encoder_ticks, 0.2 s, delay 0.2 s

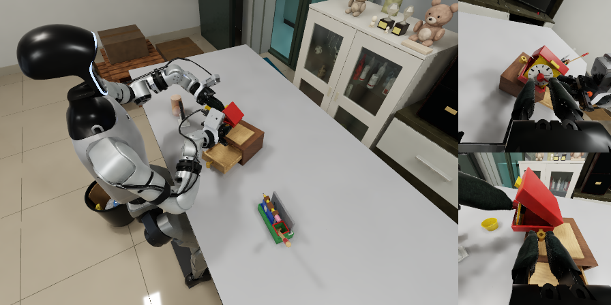R joints -25 -19 41 -13 49 33 -36, 359 30 126, 86 43 -28, 43 -90 -4, 12. L joints -39 41 -13 16 -47 56 -44, 369 90 161, 45 -82 -36, -67 -58 48, 20. Camera 63 -555 719, 31 59 -74, 89 -46 0
1761,1832,2509,1900,2604,2423,1638,12,1607,2514,1899,2228,1508,2690,1548,20

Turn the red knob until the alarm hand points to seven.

1761,1832,2509,1900,2604,2423,1638,0,1592,2504,1889,2219,1514,2702,1573,19
